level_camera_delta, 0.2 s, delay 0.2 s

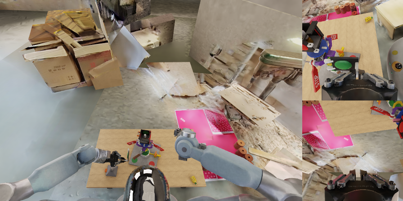R 198 777 481, 14 70 70, -98 2 18, 12. L -147 1018 384, 59 79 19, 0 23 -97, 7. Camera 1676, 2 74 68, 100 -2 0

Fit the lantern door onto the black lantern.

R500500500500500500501 L542488521488484489493
